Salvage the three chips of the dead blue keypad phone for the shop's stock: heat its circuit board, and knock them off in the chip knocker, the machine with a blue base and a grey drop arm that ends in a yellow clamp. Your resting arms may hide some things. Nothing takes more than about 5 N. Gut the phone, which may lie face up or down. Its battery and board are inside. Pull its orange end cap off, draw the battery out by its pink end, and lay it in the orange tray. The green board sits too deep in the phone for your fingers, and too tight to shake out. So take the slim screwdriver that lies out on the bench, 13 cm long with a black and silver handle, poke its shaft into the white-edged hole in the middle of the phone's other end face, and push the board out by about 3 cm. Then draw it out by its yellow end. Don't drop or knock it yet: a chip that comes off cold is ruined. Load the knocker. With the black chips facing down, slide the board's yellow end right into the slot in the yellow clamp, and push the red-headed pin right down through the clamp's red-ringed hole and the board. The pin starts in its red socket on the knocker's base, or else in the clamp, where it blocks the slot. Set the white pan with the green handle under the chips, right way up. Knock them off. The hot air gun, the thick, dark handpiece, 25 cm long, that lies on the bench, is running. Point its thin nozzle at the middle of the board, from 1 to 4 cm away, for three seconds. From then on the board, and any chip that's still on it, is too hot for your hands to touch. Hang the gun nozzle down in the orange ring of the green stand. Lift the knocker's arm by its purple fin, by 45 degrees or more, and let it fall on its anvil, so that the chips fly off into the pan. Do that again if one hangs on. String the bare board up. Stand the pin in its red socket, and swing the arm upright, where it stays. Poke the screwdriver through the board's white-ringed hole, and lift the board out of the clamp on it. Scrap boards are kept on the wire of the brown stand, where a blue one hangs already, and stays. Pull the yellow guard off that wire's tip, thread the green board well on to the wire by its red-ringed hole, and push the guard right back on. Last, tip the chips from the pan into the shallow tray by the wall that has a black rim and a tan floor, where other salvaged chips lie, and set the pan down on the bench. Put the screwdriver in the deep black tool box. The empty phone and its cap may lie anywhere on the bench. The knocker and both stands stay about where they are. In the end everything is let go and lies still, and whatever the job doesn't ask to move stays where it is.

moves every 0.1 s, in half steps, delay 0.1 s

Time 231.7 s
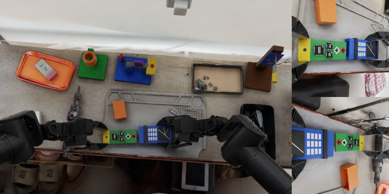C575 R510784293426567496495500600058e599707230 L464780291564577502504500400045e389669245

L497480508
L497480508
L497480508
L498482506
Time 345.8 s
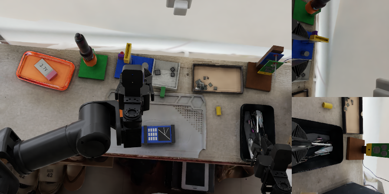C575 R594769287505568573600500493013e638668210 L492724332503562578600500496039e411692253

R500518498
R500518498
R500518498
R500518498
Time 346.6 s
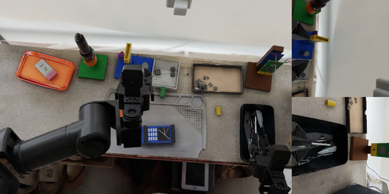C575 R594774287505568574600500493017e637671210 L492724332503562578600500496039e411692253

R500502498500500500505
hold
hold
hold
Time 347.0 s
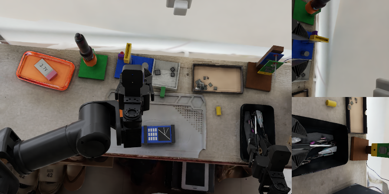C575 R594774287505568574600500493024e637670210 L492724332503562578600500496039e411692253

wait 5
R500460500
R500420500
R483420515500498500500
R466440530502496502500
R453472545504494502500
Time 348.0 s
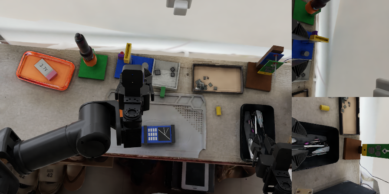C575 R592763288505568573600500493024e639664211 L492724332503562578600500496039e411692253

R449496553504494500500
R453504549502494500500
R457504551504494500500
R453508553504494500500
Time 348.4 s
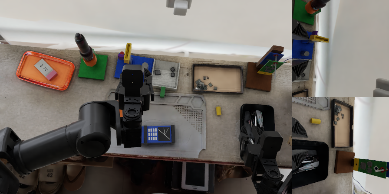C575 R582762297501567574600500498024e637670213 L492724332503562578600500496039e411692253

R453506551504494500500
R457506553
R459510551504496500500
R461510545
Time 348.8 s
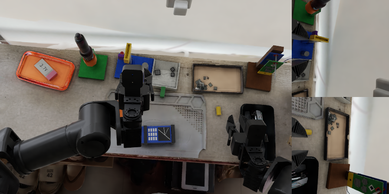C575 R572764306498565576600500502024e632679217 L492724332503562578600500496039e411692253

R480506527
R487512519502498500507
R491520515502498498507
R489524513500500498506
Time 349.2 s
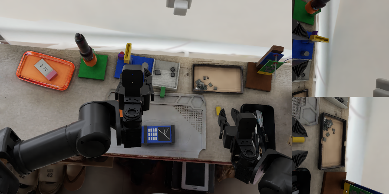C575 R568767311497564577600500504027e628685220 L492724332503562578600500496039e411692253

R491520509
R495516508
R494514506
R494512506
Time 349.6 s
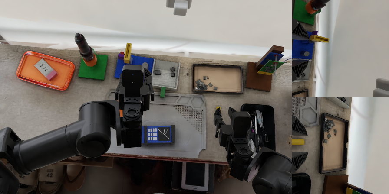C575 R566771313498564576600500503031e626688221 L492724332503562578600500496039e411692253

R494512506
R494512506
R496508504
hold
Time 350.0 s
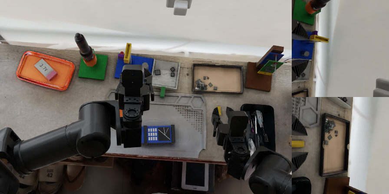C575 R565773313498564576600500503031e624690222 L492724332503562578600500496039e411692253

hold
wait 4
R501526512
R502552524
R503556516
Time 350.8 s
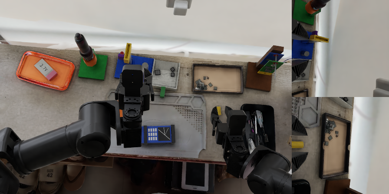C575 R564777315497564576600500504031e622692222 L492724332503562578600500496039e411692253

R504546506
R504526500
R504510498
hold
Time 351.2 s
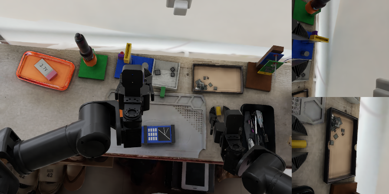C575 R565784317497565576600500504031e618696223 L492724332503562578600500496039e411692253

hold
R500500500500500502468
R500500500500500502468
R502500500500500500477
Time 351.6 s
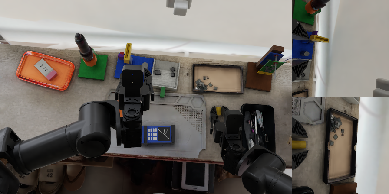C575 R564784317497564576600500504019e618696223 L492724332503562578600500496039e411692253

R504500500500500500486
R502500500500500500486
R500502500500500500486
R502458500
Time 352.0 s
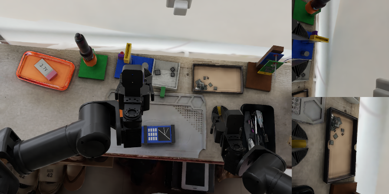C575 R565784317497564577600500504015e619695223 L492724332503562578600500496039e411692253

R504416500
R531398510500506502490
R555410513498510502490
R575420511498512500490
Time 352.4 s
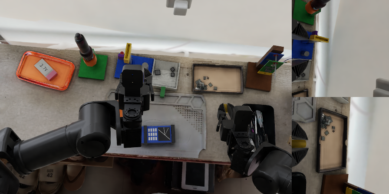C575 R570770316499566575600500500015e626687223 L492724332503562578600500496039e411692253

R575422511498512500490
R577424511498514500490
R579422513498514500490
R577424513498512500490
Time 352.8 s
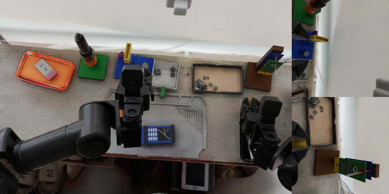C575 R586756318507568573600500490015e635673221 L492724332503562578600500496039e411692253

R575424517498512498490
R548436535500508500490
R527446552
R510470537
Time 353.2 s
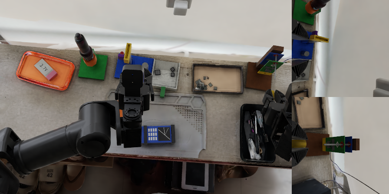C575 R599744322512570570599500483015e639662220 L492724332503562578600500496039e411692253

R505486516
hold
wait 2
R499502510
R499502518498502498490
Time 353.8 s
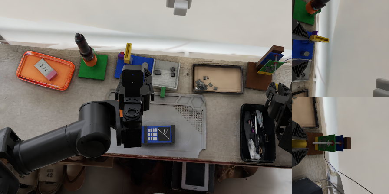C575 R600741326512569571599500483015e639662221 L492724332503562578600500496039e411692253

R502500524
R504496524
R505498522
R503500522
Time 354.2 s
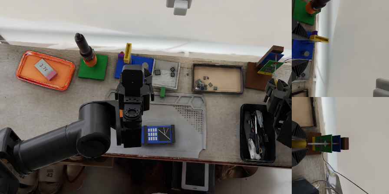C575 R600742329513570570598499482015e638664223 L492724332503562578600500496039e411692253

R503500520
R505500518
R503502514
R503502512
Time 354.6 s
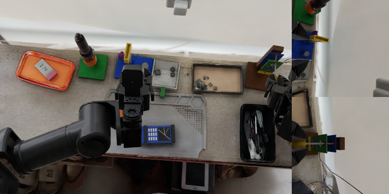C575 R601742333513570570598499482015e637666225 L492724332503562578600500496039e411692253

R503502514
R503502512
R502502506
hold
